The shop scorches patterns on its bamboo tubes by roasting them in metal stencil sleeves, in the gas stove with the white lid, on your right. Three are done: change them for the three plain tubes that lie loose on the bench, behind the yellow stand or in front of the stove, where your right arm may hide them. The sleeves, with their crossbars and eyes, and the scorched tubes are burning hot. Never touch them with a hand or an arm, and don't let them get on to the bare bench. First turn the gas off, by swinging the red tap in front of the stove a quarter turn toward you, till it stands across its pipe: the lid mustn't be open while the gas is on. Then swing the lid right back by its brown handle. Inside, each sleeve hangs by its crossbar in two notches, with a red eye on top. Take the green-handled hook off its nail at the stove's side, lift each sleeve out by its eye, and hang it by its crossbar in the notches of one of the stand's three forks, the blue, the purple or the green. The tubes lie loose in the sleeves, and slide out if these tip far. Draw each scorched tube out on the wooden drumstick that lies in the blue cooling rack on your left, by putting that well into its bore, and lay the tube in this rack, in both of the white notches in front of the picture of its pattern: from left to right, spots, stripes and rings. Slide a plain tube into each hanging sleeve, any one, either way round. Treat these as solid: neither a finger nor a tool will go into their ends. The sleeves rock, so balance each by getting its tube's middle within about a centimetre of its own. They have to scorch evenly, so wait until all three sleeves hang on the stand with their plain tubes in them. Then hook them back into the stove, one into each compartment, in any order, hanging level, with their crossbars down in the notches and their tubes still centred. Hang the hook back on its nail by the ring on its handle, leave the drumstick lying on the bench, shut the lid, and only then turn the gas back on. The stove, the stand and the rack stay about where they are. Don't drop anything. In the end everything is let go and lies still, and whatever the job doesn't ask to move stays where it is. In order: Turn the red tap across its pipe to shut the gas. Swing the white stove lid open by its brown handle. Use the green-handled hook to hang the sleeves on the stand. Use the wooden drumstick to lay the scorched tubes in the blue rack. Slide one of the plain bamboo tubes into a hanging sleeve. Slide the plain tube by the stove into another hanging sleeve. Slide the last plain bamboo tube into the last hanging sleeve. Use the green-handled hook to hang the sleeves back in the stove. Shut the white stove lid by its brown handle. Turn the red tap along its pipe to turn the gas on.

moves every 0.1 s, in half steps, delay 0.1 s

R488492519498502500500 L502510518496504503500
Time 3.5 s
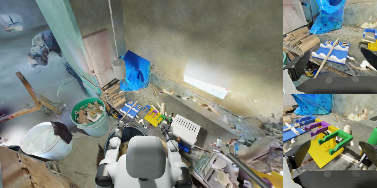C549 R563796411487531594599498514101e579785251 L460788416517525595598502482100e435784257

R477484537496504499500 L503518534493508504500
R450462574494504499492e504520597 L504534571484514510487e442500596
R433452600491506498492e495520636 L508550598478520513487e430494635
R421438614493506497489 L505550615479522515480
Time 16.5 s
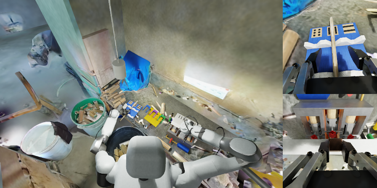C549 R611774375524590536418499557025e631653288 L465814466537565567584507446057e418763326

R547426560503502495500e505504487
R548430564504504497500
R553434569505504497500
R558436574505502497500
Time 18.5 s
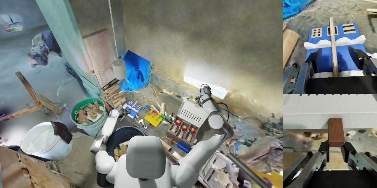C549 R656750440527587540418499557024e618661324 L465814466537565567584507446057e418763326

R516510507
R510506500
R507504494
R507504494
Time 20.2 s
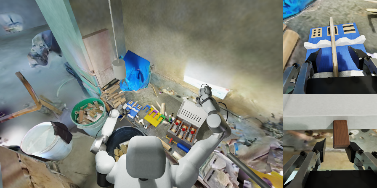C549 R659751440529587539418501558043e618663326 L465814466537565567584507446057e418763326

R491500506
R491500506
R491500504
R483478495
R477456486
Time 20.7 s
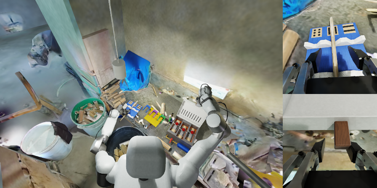C549 R659750439529588538419501558044e618661325 L465814466537565567584507446057e418763326

R454444473
R431446463
R392478459504496501500
R366510456506496499500
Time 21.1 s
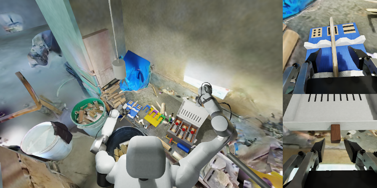C549 R648740432531586541419501559044e619654317 L465814466537565567584507446057e418763326

R348536447
R348534447500494502500
R351534451502494500500e497488486
R351538451502494500500e494494499
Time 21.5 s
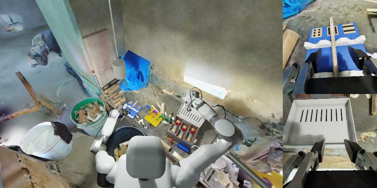C549 R622746422532585542419501559044e617648312 L465814466537565567584507446057e418763326

R355556452502494502500
R366572452
R381596455498496500508
R394608463500496500508
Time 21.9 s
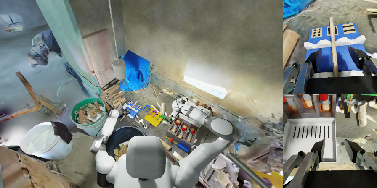C549 R597759414532583545419500558046e614649317 L465814466537565567584507446057e418763326

R414626467498496500511e475548577
R426634470496496501508e476564583
R454632487496498501507
R476624503
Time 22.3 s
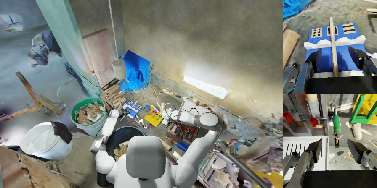C549 R584784410532583545418500557058e608658331 L465814466537565567584507446057e418763326

R496586511502500500500
R504556509
R497524507
R496508503
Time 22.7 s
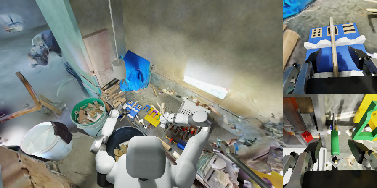C549 R585797412533583546418501557060e606666339 L465814466537565567584507446057e418763326

R492500502e506506499
R492500502
R490500500
R492500502
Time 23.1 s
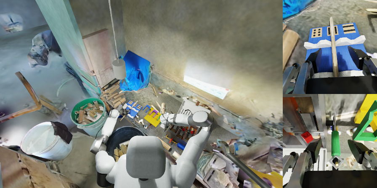C549 R585797412533583546418501557060e606667339 L465814466537565567584507446057e418763326

R492500502
R494500499
R494500499
R494500499
R494500499
R494500499
R496500501
hold
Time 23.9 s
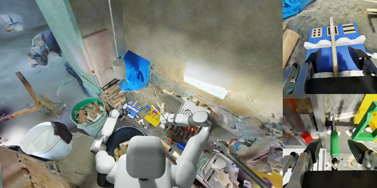C549 R584797412532583546418500557060e606667339 L465814466537565567584507446057e418763326

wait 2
R504508511500500500491
R513516522500500500491
R523522530500500500482
R528524535500500500487
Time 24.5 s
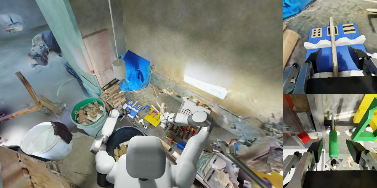C549 R585800416531583546418500557048e606669340 L465814466537565567584507446057e418763326

R526518529500502498488
R521510524500502498494
R511504512500500500461
R505502505500500500463
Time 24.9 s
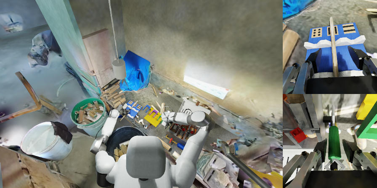C549 R589802420532583546418500557024e606672341 L465814466537565567584507446057e418763326

R504502499500500500477
R500500500500500500479
R500500500500498500479
R500502500500498500479
hold
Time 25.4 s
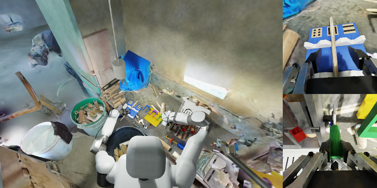C549 R589802420532583546418500557022e606671341 L465814466537565567584507446057e418763326

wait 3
R499492496
R497484495
R488480480
R479484468
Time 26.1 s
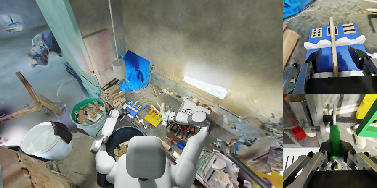C549 R588800419531583546418499557022e606669340 L465814466537565567584507446057e418763326

R470470455
R468450453
R477424468500500500490
R490408480
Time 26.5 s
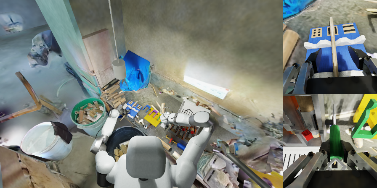C549 R583791410532583545418501557022e607664336 L465814466537565567584507446057e418763326

R519430492487502495490
R544462493476502491490
R568490504469504490490e501510506
R583508505465506489490e496526521
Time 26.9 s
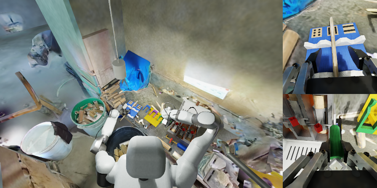C549 R590782407536588530418515555022e607659333 L465814466537565567584507446057e418763326

R563512508476506491490
R540506508486504493490
R519504502493502495490
R509500504
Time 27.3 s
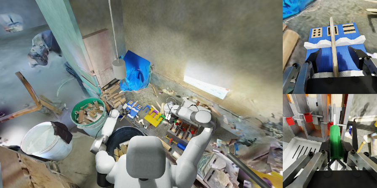C549 R599785408541590518420526555022e606662336 L465814466537565567584507446057e418763326

hold
hold
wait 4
R508500509
R515500515
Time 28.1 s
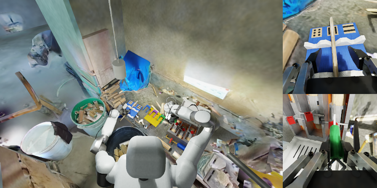C549 R600784408541589517421526555022e606662336 L465814466537565567584507446057e418763326

R521500524
R524500530
R523500532
R521498530
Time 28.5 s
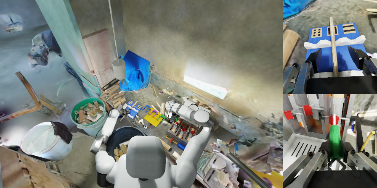C549 R604784414541589517421526555022e606663337 L465814466537565567584507446057e418763326

R511496516505500497490
R503494504509498494490
R494496491513494491490
R491494487516494489490
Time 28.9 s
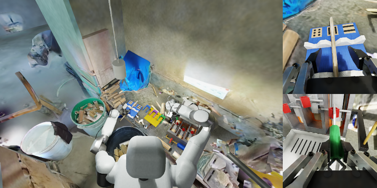C549 R606783416545586524421526556022e605663337 L465814466537565567584507446057e418763326

R490496482514494489490
R491494486513494491490e505494493
R492486491507496494490e508492490
R494476493
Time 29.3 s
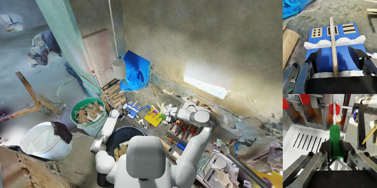C549 R604782413550580532421526556022e606660335 L465814466537565567584507446057e418763326

R496450501
R498432502
R498410509
R499398506
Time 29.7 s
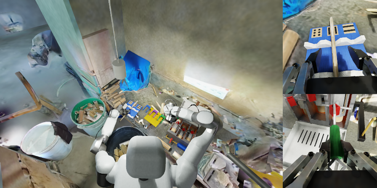C549 R604770413550581532421527556022e607655330 L465814466537565567584507446057e418763326

R497392505
R494392501
R482408483505498503490
R471420467505498503490
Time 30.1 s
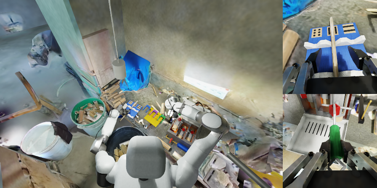C549 R603750411549580533421525556022e609648322 L465814466537565567584507446057e418763326

R451452432505498505490
R435472413507498507490
R423492405506496507490e490458449
R415496415506496509490e477456458
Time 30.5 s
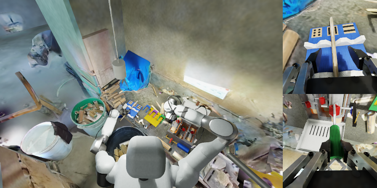C549 R591744395545582536420519557022e610642313 L465814466537565567584507446057e418763326

R408496448508496509490
R394496481511494512490
R378496515511494516490
R370500535511494516490
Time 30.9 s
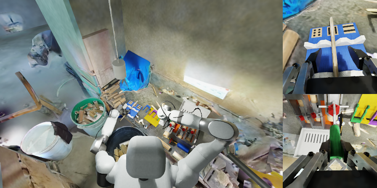C549 R570745389537583542418508557022e603637312 L465814466537565567584507446057e418763326

R366498546514496518490e441498553
R366498546514496520490
R369502547514496518490
R369506549512496518490
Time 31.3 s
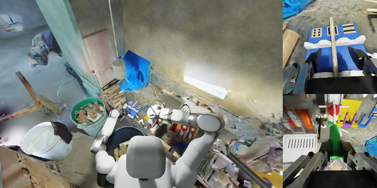C549 R543745398525583550417492555022e592638324 L465814466537565567584507446057e418763326

R376526554512496518490e454542573
R386542562512498520490e459558580
R398568562510498518490
R412578567510500516490
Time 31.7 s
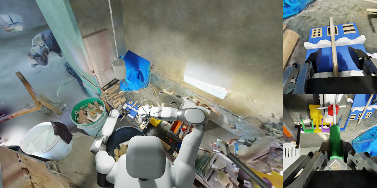C549 R519754410513581558418477552022e581647338 L465814466537565567584507446057e418763326

R429576560507500513490
R442566555506500511490e475580558
R470548555506506509490e489572545
R488538551504512507490
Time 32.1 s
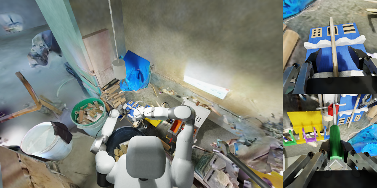C549 R508769421508579561421468552022e574660349 L465814466537565567584507446057e418763326

R514514556505516505490
R534502556502518502490
R534496544502514500490e512526510
R521496530502510502490e514526509
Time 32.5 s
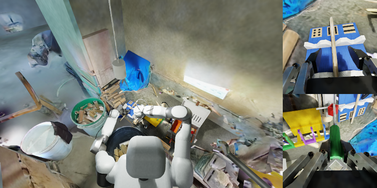C549 R513771431514578561427467559022e573667352 L465814466537565567584507446057e418763326

R504498511501506504490
R500494508
R499494506
R499494504
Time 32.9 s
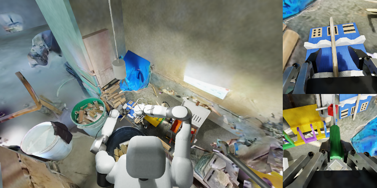C549 R514772432515578560429466561022e575669353 L465814466537565567584507446057e418763326

R498494502
R499494504
R497494505
R497494505
R499494504
R498494502
R496494503
R496494503
R499494504
R499494504
R507494515
R518494527
R534494548
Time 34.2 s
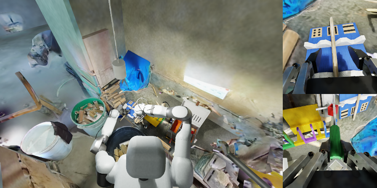C549 R515772434514578560428466561022e576670353 L465814466537565567584507446057e418763326

R545494560
R550494563e531528504
R549494561e531532504
R531502541
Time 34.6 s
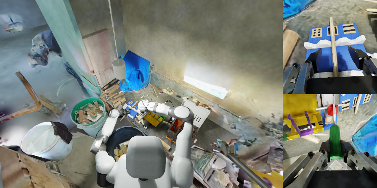C549 R524772445515578560428466561022e580673354 L465814466537565567584507446057e418763326

R518506527
R505512515
R506518509
R503516505498498502490e515528503
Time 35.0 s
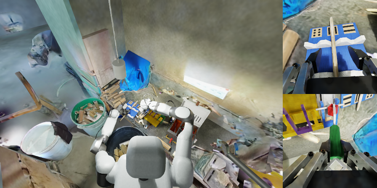C549 R526775448514578561429466561022e582678354 L465814466537565567584507446057e418763326

R503512505496496503490e521528502
R504510509490496510490
R504508511484494513490
R511502516487494515490
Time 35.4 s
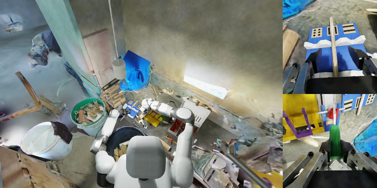C549 R526778449508583555428467561022e585682355 L465814466537565567584507446057e418763326

R510502516487494515490
R503502504491498508490
R495498497497500505490
R477500478e508510500
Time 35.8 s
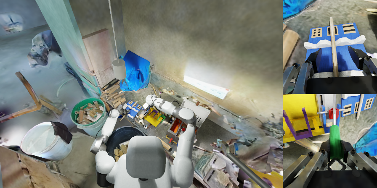C549 R527778450501587549428466561022e588684354 L465814466537565567584507446057e418763326

R473500469e506508499
R471502469
R477500476
R487496488
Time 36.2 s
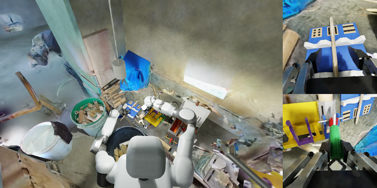C549 R523779445500587549429466561022e589684354 L465814466537565567584507446057e418763326

R493496495
R498496500
R498496500
R498496500
R498496500
R498496500
hold
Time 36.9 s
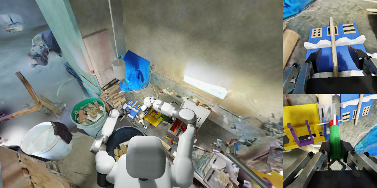C549 R522779444500587549428466561022e589684354 L465814466537565567584507446057e418763326

hold
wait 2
R507484482497500496490
R512470467494500493490
R532458448492498489490
